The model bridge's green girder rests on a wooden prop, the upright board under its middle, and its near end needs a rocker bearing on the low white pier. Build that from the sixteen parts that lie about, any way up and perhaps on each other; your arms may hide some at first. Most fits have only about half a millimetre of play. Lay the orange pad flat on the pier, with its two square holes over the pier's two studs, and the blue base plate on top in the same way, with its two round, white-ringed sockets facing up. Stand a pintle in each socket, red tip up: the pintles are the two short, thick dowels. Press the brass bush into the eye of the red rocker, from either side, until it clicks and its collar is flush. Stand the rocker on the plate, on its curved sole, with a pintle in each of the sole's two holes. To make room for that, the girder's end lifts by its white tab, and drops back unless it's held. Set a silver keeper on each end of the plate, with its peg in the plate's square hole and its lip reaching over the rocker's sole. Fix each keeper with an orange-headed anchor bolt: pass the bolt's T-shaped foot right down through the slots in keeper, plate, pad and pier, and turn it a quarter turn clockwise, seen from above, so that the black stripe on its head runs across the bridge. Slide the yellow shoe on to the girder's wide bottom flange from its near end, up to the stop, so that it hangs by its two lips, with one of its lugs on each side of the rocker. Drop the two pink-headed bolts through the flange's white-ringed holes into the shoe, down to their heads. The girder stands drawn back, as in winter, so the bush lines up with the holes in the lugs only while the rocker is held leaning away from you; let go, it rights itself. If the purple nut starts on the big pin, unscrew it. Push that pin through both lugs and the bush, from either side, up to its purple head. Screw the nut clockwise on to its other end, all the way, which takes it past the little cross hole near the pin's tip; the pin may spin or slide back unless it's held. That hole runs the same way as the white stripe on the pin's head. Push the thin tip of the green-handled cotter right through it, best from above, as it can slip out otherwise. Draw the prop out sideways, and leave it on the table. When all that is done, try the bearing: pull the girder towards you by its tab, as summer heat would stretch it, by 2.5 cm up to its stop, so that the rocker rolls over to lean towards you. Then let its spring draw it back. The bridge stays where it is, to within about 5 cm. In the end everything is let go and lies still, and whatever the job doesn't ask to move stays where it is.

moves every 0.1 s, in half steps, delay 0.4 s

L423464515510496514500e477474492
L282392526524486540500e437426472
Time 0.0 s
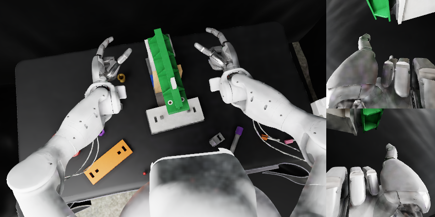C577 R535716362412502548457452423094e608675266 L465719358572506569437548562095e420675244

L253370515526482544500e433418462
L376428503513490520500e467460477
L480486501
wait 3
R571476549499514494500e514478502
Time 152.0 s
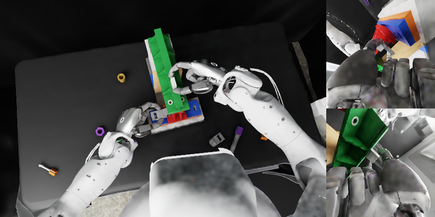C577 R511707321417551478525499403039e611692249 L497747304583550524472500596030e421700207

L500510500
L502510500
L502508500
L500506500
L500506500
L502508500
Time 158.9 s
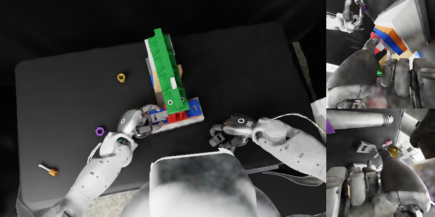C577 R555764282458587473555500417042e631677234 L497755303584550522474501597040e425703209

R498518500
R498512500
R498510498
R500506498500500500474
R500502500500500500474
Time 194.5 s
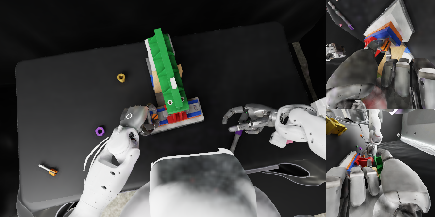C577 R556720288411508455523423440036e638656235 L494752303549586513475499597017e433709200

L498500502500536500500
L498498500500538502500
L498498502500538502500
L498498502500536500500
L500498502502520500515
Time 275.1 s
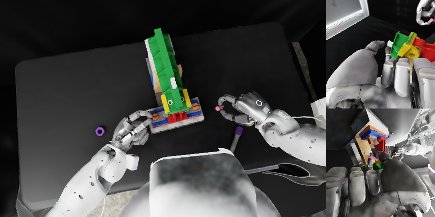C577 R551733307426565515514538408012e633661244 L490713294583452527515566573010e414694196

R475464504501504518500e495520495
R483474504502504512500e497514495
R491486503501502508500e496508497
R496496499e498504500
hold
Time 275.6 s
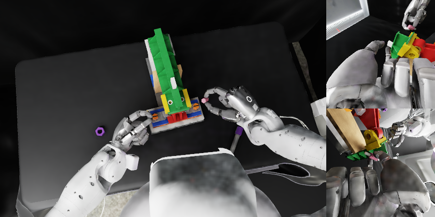C577 R537719310412543519501542409012e631668244 L490713294583452527515566573010e414694196

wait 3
R490498500495502505500e496510501
R464496501485504522500e482538497
R439494501470508540500e467570491
R435494500460514551500e457588475
R451498503458518552500e455588461
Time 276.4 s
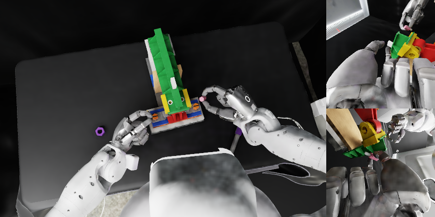C577 R535716310410538521498543410012e630670243 L490713294583452527515566573010e414694196

R475504504463516545500e460574456
R490508502475512529500e473546468
R498504502490506511500e490518488
hold
hold
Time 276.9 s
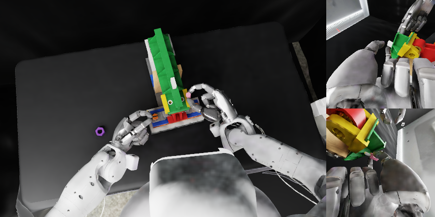C577 R522714312404506526475508404012e622688238 L490713294583452527515566573010e414694196

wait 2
R496502499
R494504497
R494504497
R494504499
R492504499e488516484
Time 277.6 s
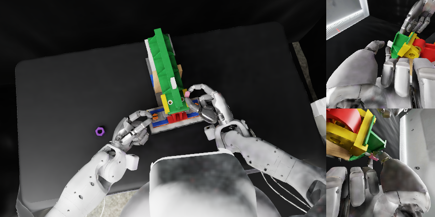C577 R522714312404500529471498404012e618694234 L490713294583452527515566573010e414694196

R492504499e489518482
R493508495
R494504497
R494504499
R494502499
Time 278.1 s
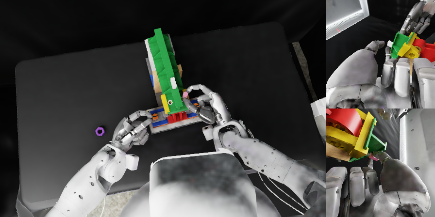C577 R520715312404500529471499404012e617696233 L490713294583452527515566573010e414694196

Re494510489
Re496508489
hold
hold
hold
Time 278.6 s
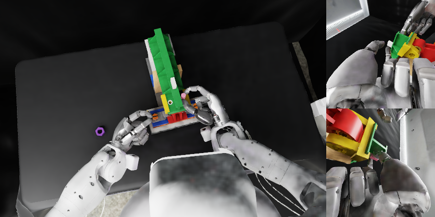C577 R519716312404500529471498404012e615697232 L490713294583452527515566573010e414694196

hold
hold
hold
hold
R500502498
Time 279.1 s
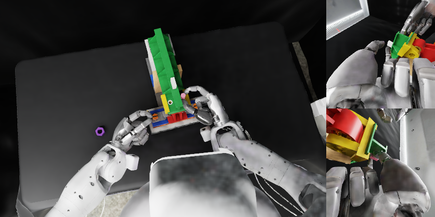C577 R518716312404500529471498404012e615698231 L490713294583452527515566573010e414694196

R498504498502500502500
R498504498
R498504498
R500504500
R500504500e492510487
R500504500e492512485
R498508498
R500506500
R500504500
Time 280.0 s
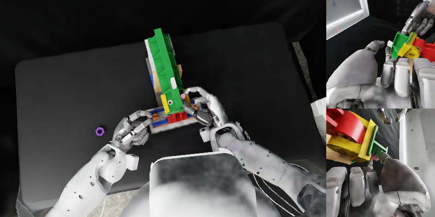C577 R518717311404499529471499404012e614699230 L490713294583452527515566573010e414694196

hold
hold
hold
hold
R500504500
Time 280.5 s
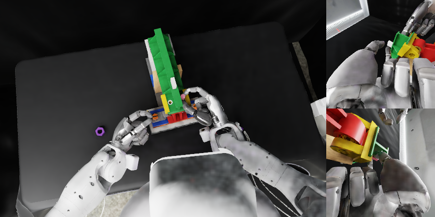C577 R518718311404499529471499404012e613701228 L490713294583452527515566573010e414694196

R500508500
R500508500
R500506500
R500502500498500500512
R500500500498500500512
R500500500500500500506e495504493
Re495506493
hold
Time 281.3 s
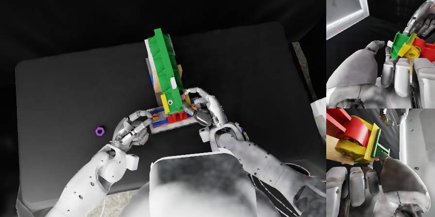C577 R518720311404499529471499404013e612701228 L490713294583452527515566573010e414694196

hold
hold
hold
hold
hold
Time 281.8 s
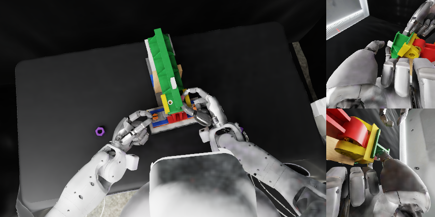C577 R518720311404499529471498404019e612702228 L490713294583452527515566573010e414694196

R510490498e510494498
R527468494e531476495
R531466493e535472493
R517484496e519486497
R504498499
hold
